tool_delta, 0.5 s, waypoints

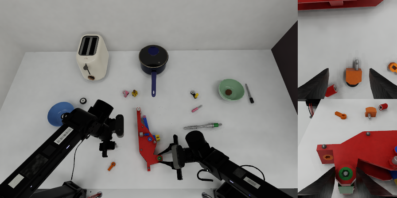R 43 748 90, -87 50 -4, -3 1 100, 26. L -151 701 165, 25 97 0, 5 -1 -100, 46. Camera 805, -1 90 44, 100 1 0

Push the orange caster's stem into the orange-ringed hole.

R500500500500500500474 L445509543499502503502
